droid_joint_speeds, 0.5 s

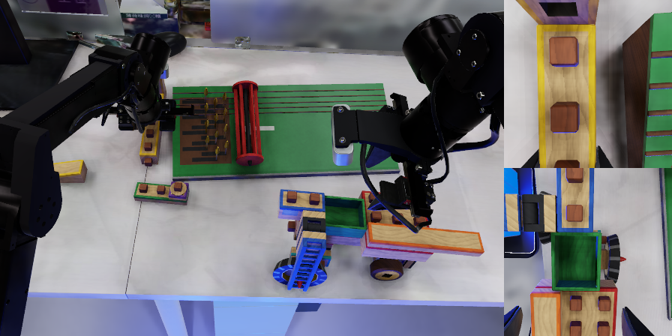R joints 17 105 117 -95 -15 -72, 316 -156 224, -1 28 -96, 100 0 -1, 64. L joints -12 135 117 -47 -7 -16, 544 208 25, 38 4 -93, 9 -100 0, 31. Camera -10 8 700, 57 0 -82, 7 -100 5

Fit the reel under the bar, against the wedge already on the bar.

[0.00, 0.00, 0.00, 0.00, 0.00, 0.00, 0.26, -0.01, -0.06, 0.18, -0.24, 0.00, -0.01, 1.00]
